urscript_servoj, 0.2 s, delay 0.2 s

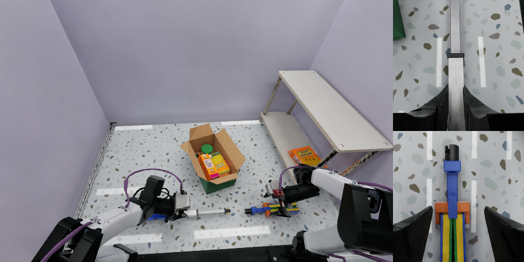R joints -15 83 39 -62 -47 -115, 183 -250 50, 2 76 -65, 100 1 4, 73. L joints -25 74 22 -3 50 48, 171 100 44, 0 -85 -52, -100 -1 0, 19. Camera -89 68 812, 68 -4 -73, -6 -100 0
servoj([-0.2601, 1.4464, 0.6760, -1.0743, -0.8251, -1.9987]) # right
rq_move(41) # right
servoj([-0.4385, 1.2939, 0.3837, -0.0535, 0.8753, 0.8366]) # left
rq_move(198) # left

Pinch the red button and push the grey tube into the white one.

servoj([-0.0277, 1.3531, 0.5731, -0.8590, -0.9998, -1.6533]) # right
rq_move(75) # right
servoj([-0.4384, 1.2939, 0.3837, -0.0535, 0.8780, 0.8366]) # left
rq_move(255) # left
